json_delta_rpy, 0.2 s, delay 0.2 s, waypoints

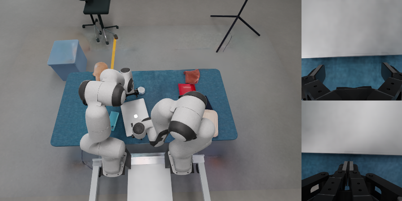R 133 53 40, 14 3 -99, 24 -97 1, 1. L 471 135 28, -17 -4 -99, -24 97 1, 85. Camera -189 -10 1253, 46 -2 -89, -3 -100 1

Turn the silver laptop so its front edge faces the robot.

{"right": {"position": {"x": 11.5, "y": 3.1, "z": -14.0}, "rotation": {"roll": 0.1, "pitch": -0.2, "yaw": 0.1}, "grip": 0.00}, "left": {"position": {"x": -8.9, "y": -3.1, "z": -16.8}, "rotation": {"roll": -0.1, "pitch": 0.1, "yaw": -0.3}}}
